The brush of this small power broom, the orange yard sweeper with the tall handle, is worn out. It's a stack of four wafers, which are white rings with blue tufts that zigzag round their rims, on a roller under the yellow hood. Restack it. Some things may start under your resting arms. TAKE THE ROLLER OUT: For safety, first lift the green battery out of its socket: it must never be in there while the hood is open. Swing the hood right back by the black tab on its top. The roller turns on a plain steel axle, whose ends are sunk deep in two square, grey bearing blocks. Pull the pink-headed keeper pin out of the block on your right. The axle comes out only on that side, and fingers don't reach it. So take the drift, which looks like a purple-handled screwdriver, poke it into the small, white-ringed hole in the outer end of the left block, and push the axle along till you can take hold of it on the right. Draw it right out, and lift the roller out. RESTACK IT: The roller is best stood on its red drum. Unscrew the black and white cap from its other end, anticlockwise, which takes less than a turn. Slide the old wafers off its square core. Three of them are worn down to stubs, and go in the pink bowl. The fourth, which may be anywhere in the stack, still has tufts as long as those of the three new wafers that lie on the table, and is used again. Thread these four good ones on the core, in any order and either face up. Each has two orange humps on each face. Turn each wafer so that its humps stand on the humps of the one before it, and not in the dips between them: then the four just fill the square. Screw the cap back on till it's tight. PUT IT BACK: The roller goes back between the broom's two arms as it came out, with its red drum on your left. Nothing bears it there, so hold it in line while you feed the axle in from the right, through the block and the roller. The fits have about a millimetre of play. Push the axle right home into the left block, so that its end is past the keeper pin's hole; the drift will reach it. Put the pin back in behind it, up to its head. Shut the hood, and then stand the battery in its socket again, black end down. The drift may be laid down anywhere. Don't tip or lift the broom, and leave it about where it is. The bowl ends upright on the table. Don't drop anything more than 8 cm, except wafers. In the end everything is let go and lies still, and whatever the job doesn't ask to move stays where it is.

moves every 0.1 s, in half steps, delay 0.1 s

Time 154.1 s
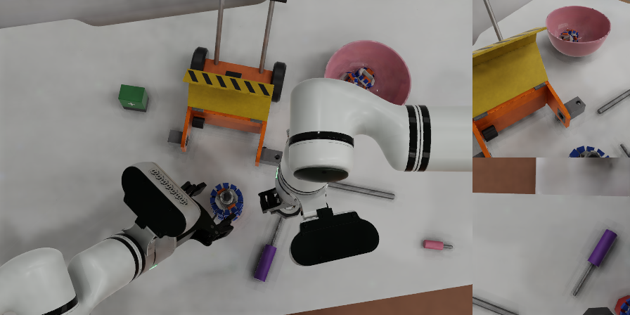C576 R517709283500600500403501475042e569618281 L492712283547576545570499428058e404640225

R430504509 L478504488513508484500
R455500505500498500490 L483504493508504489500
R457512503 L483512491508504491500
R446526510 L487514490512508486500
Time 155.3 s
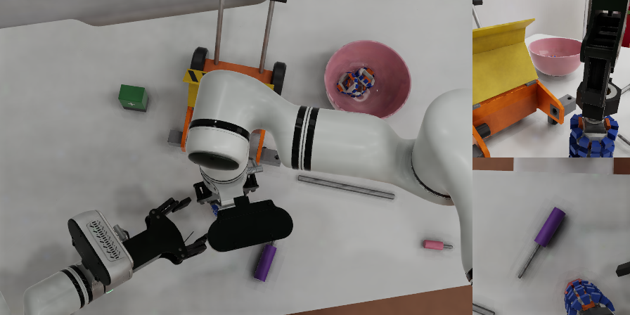C576 R496714287500600500403501475042e546621278 L485727279570550551559499419058e402645212

L499538494503502496500
L503528494
L501522494503502496500e522526491
L500516498e520524489
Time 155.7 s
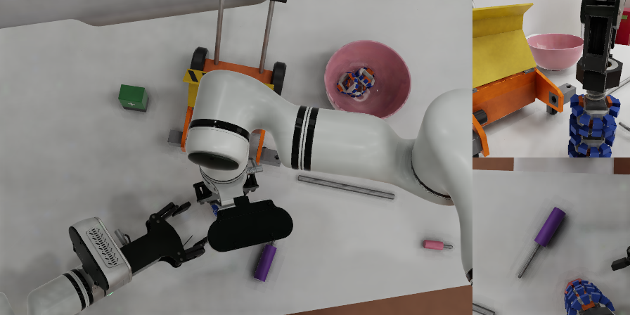C576 R496714287501600500403501474042e546621278 L484734279572547551558500418058e407650213

L499516496
L501512496500502498500
L501512496
L500514498502502498500
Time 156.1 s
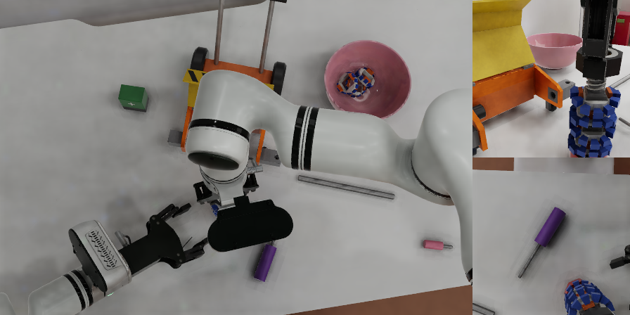C576 R496714287501600500403501474042e546621278 L484737278573545551557500418058e410653212

L502510498e519518493
L503506496e511512492
L503502496
hold
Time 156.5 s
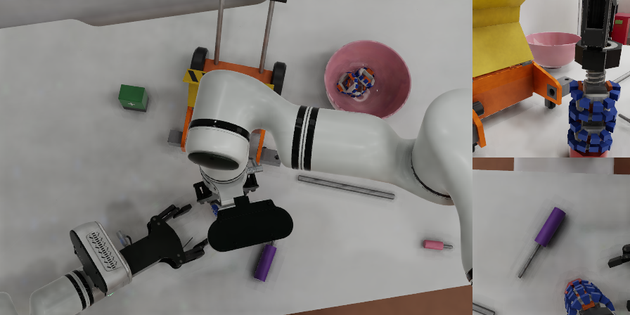C576 R496714287501600500403501474042e546621278 L484738278574544551556500417058e413656212

hold
L515510508
L531518519
L541514525500502498500
L537510522
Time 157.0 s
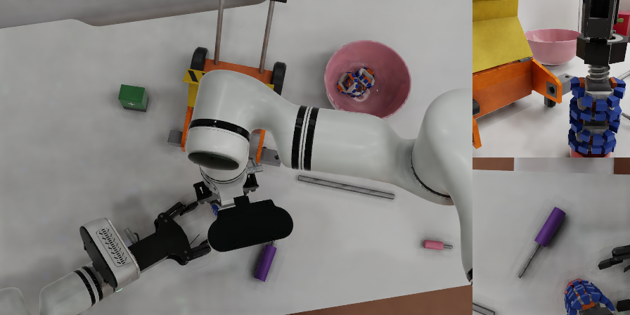C576 R496714287501600500403501474042e546621278 L487741281574545550556500417058e416657214

L522506514
L518504511
L516506515
L520504513
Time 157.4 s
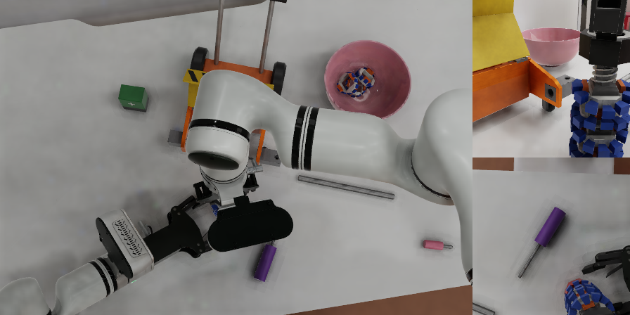C576 R496714287501600500403501474042e546621278 L492743283574545550556500417058e422660217

L513502508
L509500506
L509502508
L513504510
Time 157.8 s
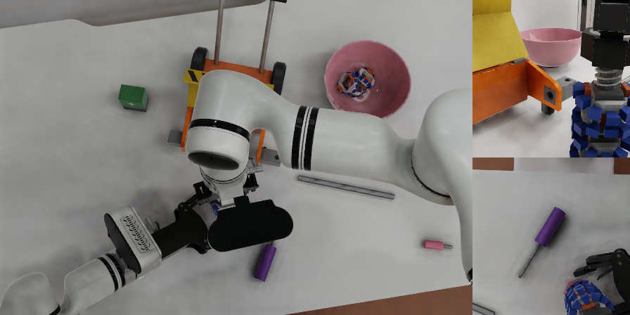C576 R496714287501600500403501474042e546621278 L494744285574544550556500417058e425661219

L513502510
L513500508
L507500505500502500460
L504498503500500500460
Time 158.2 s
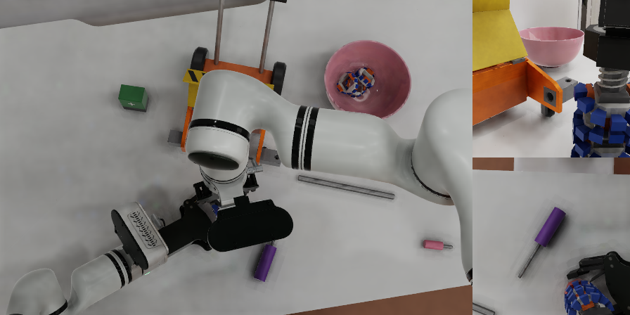C576 R496714287501600500403501474042e546621278 L496745286574544550556500417052e427661220

L502498500500500500460
L500498500500500498460
L498500500500500498460
L502498500500500500460
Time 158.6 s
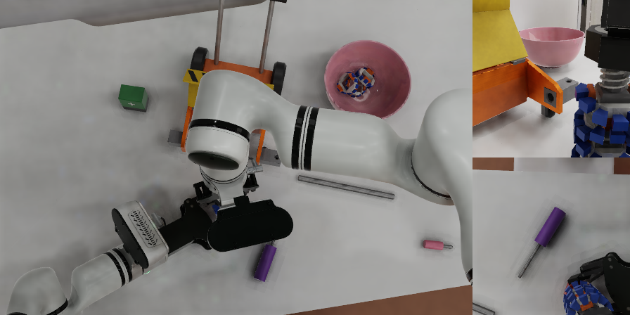C576 R496714287501600500403501474042e546621278 L496745287575544550556500417044e427661221

hold
hold
hold
hold
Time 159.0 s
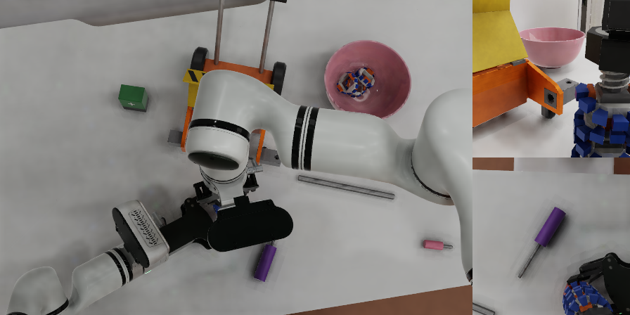C576 R496714287501600500403501474042e546621278 L497744287574544550556500417044e427661221

hold
hold
R502506502
R502512502
R502518502
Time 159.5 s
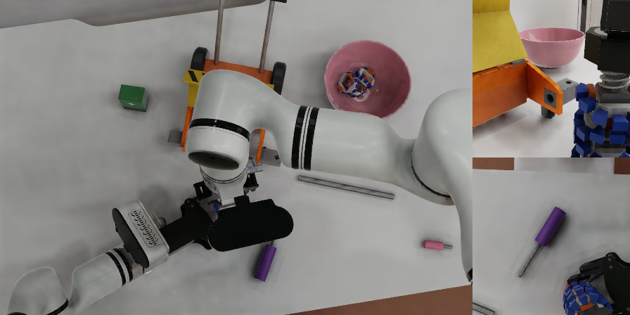C576 R496715287500600500403501474042e547622278 L497744287574544550556500417044e427661220

R502518500
R502516500
R502516500
R500516500
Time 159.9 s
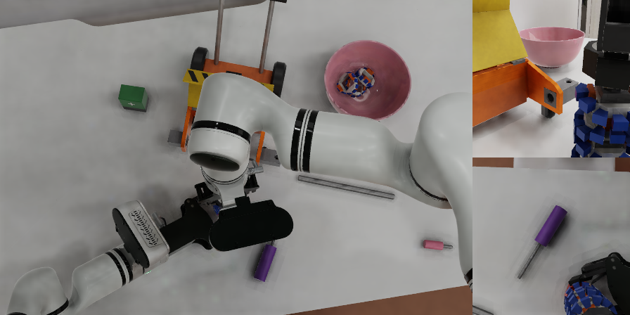C576 R496717287500600500403500474042e546623277 L497744287574544550556500417044e427661220

R500516500
R500510500
R500506500
R500504500
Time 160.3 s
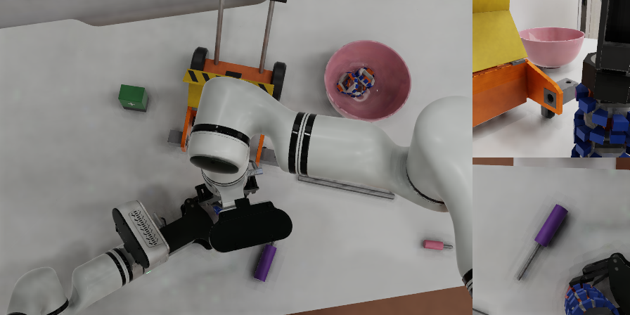C576 R496719287501600500403501474042e546624277 L497744287574544550556500417044e427661220

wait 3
R502502500498542500490
R502504500498582500490
R502504500500592500490
R502504500502592500490
R502504500500592500490
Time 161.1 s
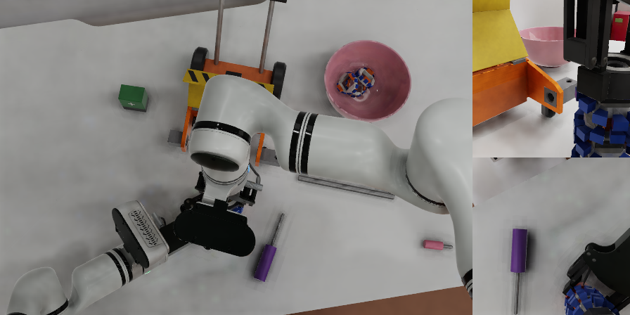C576 R496720287500600500405500533042e546625276 L496745287574545550556500417044e427661220

R502504500500592500490
R502504500500592500490
R502504500500592500490
R502504500500592500490e503522492
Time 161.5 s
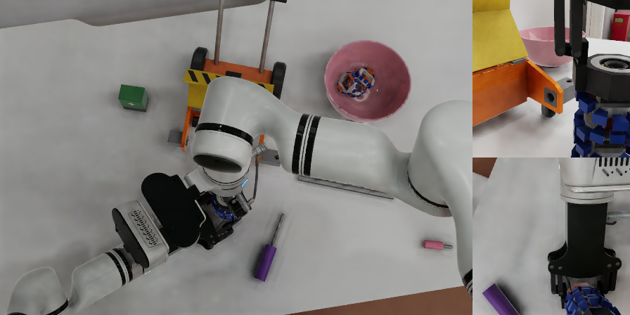C576 R496720287500600499451500587042e547627276 L496745287574545550556500417044e427661220

R502504500500592500490e501524492
R502502500500592498490
R502502500500592498490
R500502500502592500490
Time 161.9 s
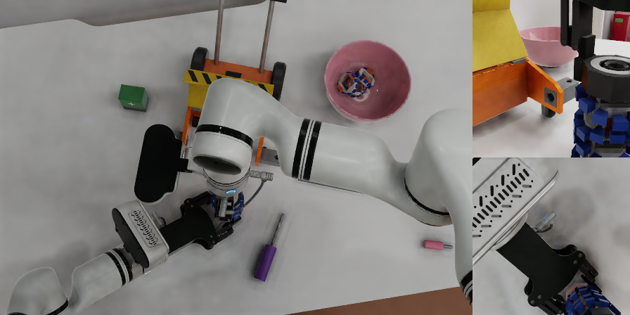C576 R496720287500600500520500598042e547630275 L496745287574545550556500417044e427661220

R500502500502592500490
R500502500500550500490
R502502500500512500490
hold
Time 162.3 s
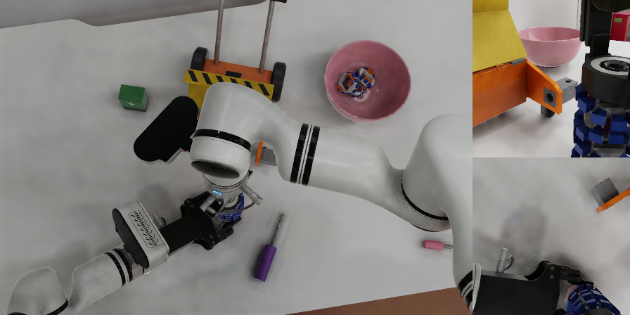C576 R496720287500600501563500578042e547632274 L496744287574545550556500417044e427661220

hold
hold
hold
L500500502500500500516
L500500502500500500516
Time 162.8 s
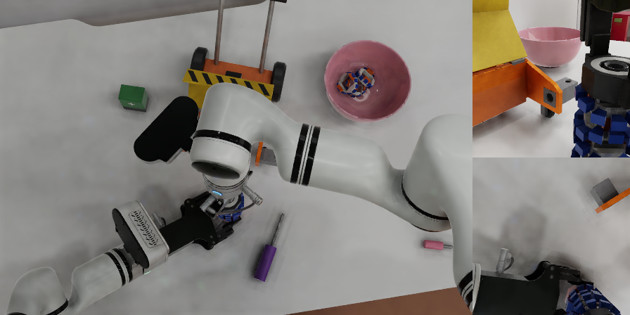C576 R496720287500600501563500577042e547632274 L496744287574545550556500417045e427661220

L500500500500500500513
hold
hold
hold
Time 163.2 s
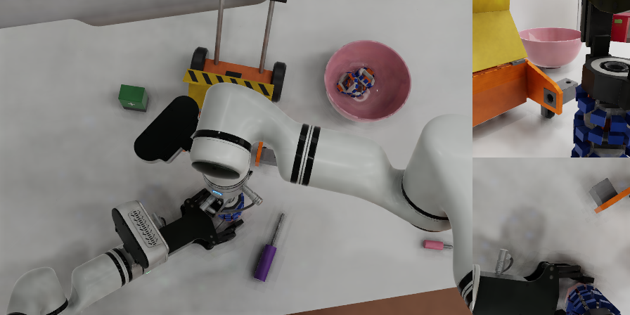C576 R496720287500600501564500577042e548632274 L497744287575544550556500417058e427661220

hold
R505496505495498505490 L500498502502494498500
R509492509490492513490 L500496502502490498500
R512494512485488520490 L500496500501486496500
R512496512482486523490 L494498499500486498500
R509496508488494514490 L492504497500490500500
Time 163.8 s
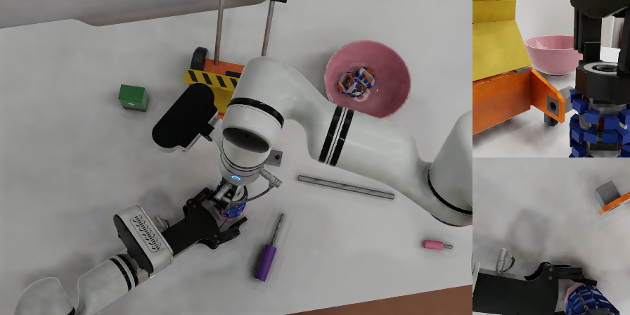C576 R498720289491599493556511582042e555633276 L498742287572541556561500421058e427662217

R507496507488496512490 L492504499500492500500
R505496509487490516490 L492506499500490500500
R511496510488494514490 L494504499498490500500
R506496503493498507490 L492506497498494502500
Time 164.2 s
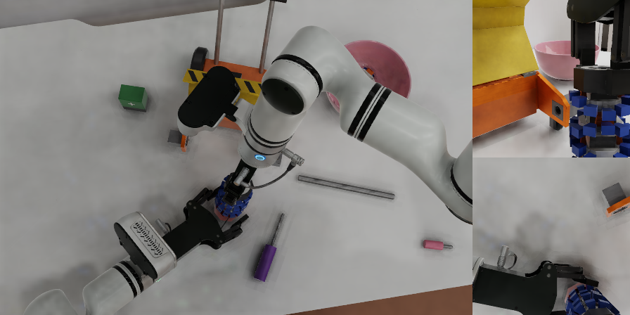C576 R500719291481597483548524584042e560634276 L498741288569539560566500425058e427664213

R503496505493498507490 L492506497500494502500
R505496505490494513490 L490508496500492502500
R507496507490494513490 L492508497498492500500
R509496508490494511490 L494506497498494500500
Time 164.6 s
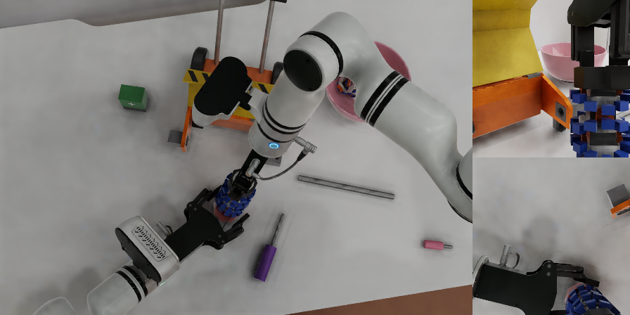C576 R502719292476594477542531585042e561634276 L498741288567539563569500427058e427664210

R503494505493498507490 L493506495
R496494499 L493508495
R492496497 L490510496
R494496497 L490512496
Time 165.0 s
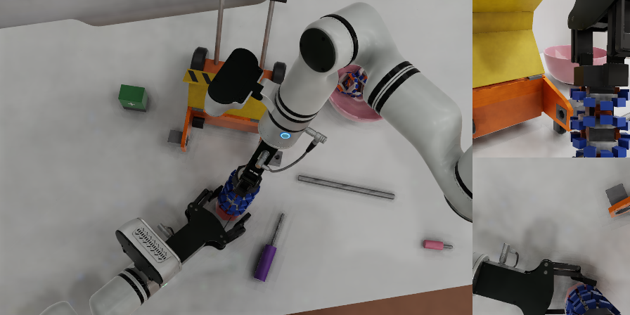C576 R503719293473592474540536584042e560633276 L499740288566538565570499429058e428665208

R494496497 L490512496
R494496497 L494506497
R496496497 L496504497
hold
